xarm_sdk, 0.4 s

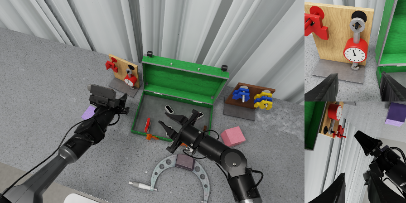R 388 37 227, 40 86 -31, -91 33 -26, 26. L 463 241 152, 89 -5 -46, -3 -100 4, 51. Camera 156 12 807, 43 13 -89, 29 -96 0
right.set_servo_cartesian([387.6, 37.0, 226.8, -139.9, 66.2, -72.4])
right.set_gripper_position(220)
left.set_servo_cartesian([463.1, 240.9, 152.5, 174.6, -62.6, 3.1])
left.set_gripper_position(436)

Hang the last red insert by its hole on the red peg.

right.set_servo_cartesian([387.7, 36.9, 226.9, -139.9, 66.3, -72.6])
right.set_gripper_position(224)
left.set_servo_cartesian([398.9, 133.4, 117.2, 178.9, -40.6, 3.8])
left.set_gripper_position(314)
